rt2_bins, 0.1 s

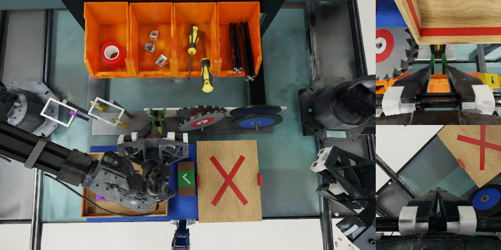R -209 -283 239, -19 17 -97, 66 75 0, 0. L -59 60 144, 71 0 -71, -1 100 0, 23. Camera -147 -6 682, 16 -2 -99, -2 -100 2

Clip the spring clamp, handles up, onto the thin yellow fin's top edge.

0 128 128 128 128 128 128 255 128 128 126 127 128 127 255
